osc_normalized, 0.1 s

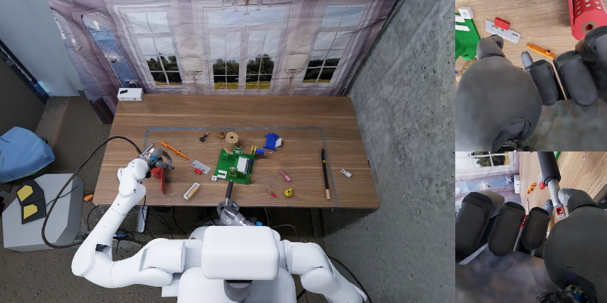R 302 30 67, 89 6 -44, -19 -85 -49, 11, tips -59 -151 230, -58 -168 230, -26 -135 139, -12 -144 129, 5 -151 122. L 449 292 181, -17 -41 -90, 82 45 -36, 32, tips -69 148 218, -70 190 219, -32 147 125, -13 153 117, 9 153 118. Camera -107 31 1335, 48 0 -88, 1 -100 1

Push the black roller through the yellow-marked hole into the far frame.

[0.020, -0.004, 0.003, -0.004, -0.001, -0.002, 1.00, 0.000, 0.000, 0.000, 0.000, 0.000, 0.000, 0.000, 0.000, 0.000, 0.000, 0.000, 0.000, 0.000, 0.000, 0.000, 0.000, 0.000, 0.000, 0.000, 0.000, 0.000, 0.34, 0.000, 0.000, 0.000, 0.000, 0.000, 0.000, 0.000, 0.000, 0.000, 0.000, 0.000, 0.000, 0.000, 0.000, 0.000]
